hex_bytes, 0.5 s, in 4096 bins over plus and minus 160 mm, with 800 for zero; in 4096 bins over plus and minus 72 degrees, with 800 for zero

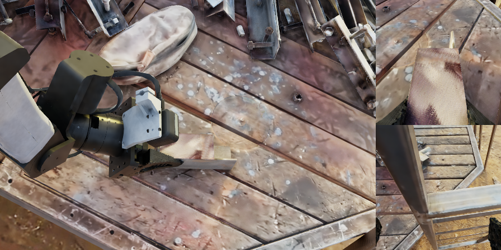R 370 403 115, 39 57 73, 88 0 -47, 94. L 69 681 286, 90 44 3, 3 1 -100, 41. Camera 713, 12 90 43, 99 -13 0

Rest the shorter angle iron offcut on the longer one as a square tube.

8008008008008008000007FA80880C7EE7F77FB42C
